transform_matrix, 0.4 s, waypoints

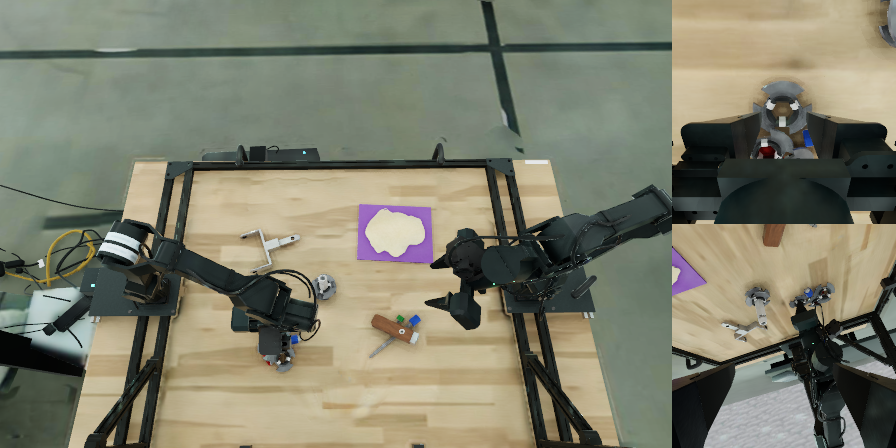R -56 -177 267, 2 72 -70, -94 26 24, 80. L -78 149 33, 0 -1 -100, 0 -100 1, 44. Camera -291 4 1042, 43 1 -91, -1 -100 -1
right matrix: -0.351 -0.936 0.024 -0.056 -0.645 0.260 0.718 -0.177 -0.679 0.237 -0.695 0.267; gripper: 0.080
left matrix: 1.000 0.005 0.000 -0.078 0.005 -1.000 -0.009 0.149 0.000 0.009 -1.000 0.033; gripper: 0.044

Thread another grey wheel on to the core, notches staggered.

left matrix: 1.000 -0.001 -0.005 -0.078 -0.001 -1.000 -0.007 0.150 -0.005 0.008 -1.000 0.021
